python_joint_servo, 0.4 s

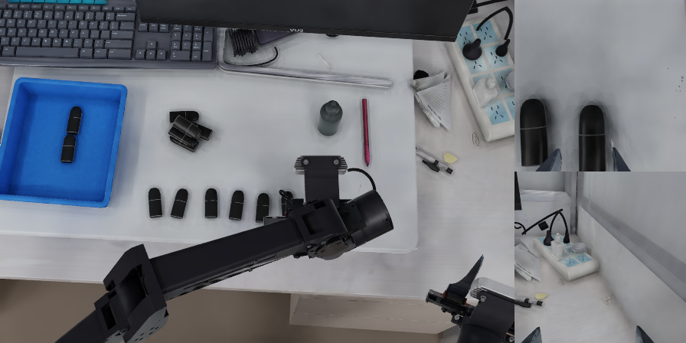R joints -15 4 3 -4 3 -6, 233 -374 112, 94 -31 -11, -30 -95 11, 57. L joints -61 135 123 -64 -28 -63, 319 -104 41, 47 4 -88, 9 -100 0, 32. Camera -1 -39 1110, 33 3 -94, 10 -99 0
right.servo_j([-0.257, 0.062, 0.055, -0.068, 0.053, -0.099])
right.gripper.move(0.057)
left.servo_j([-1.063, 2.352, 2.146, -1.124, -0.488, -1.095])
left.gripper.move(0.032)

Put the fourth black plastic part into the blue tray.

right.gripper.move(0.056)
left.servo_j([-1.038, 2.384, 2.089, -1.017, -0.474, -1.058])
left.gripper.move(0.033)
